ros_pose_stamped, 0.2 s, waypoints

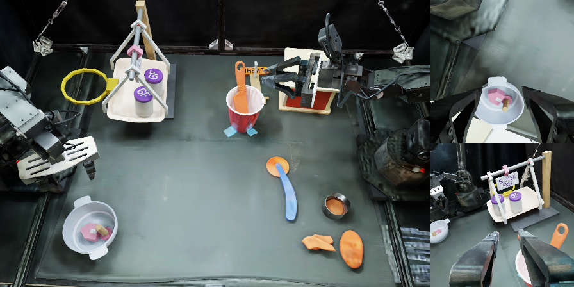R 89 -106 260, 25 96 -14, 94 -28 -20, 22. L -112 316 118, -1 0 -100, 45 -89 0, 58. Camera -427 -3 812, 52 1 -85, 3 -100 0
right_pose: {position: {x: 0.0894, y: -0.1055, z: 0.2600}, orientation: {x: -0.642, y: -0.399, z: -0.475, w: 0.450}}
right_gripper: {position: 0.0221}
left_pose: {position: {x: -0.1115, y: 0.3165, z: 0.1176}, orientation: {x: -0.973, y: -0.230, z: 0.003, w: 0.002}}
left_gripper: {position: 0.0581}

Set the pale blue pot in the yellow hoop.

right_pose: {position: {x: 0.0893, y: -0.1057, z: 0.2599}, orientation: {x: -0.643, y: -0.398, z: -0.475, w: 0.450}}
right_gripper: {position: 0.0223}
left_pose: {position: {x: -0.1211, y: 0.3199, z: 0.1116}, orientation: {x: -0.971, y: -0.239, z: 0.006, w: 0.004}}
left_gripper: {position: 0.0580}
